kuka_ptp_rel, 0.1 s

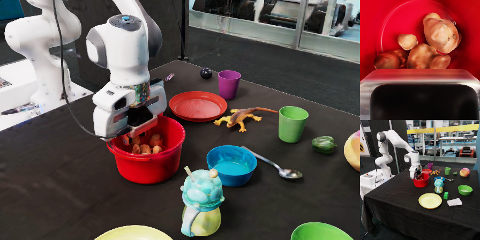R joints -5 12 -7 -121 3 134 32, 559 -118 69, 0 0 -100, 0 -100 0, 34. Camera 1103 -588 530, -56 66 -51, 76 65 1

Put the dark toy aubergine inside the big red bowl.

PTP_REL {A1 -0.02, A2 -1.40, A3 -0.03, A4 0.72, A5 -0.29, A6 -2.17, A7 0.17}
GRIP(34.7)
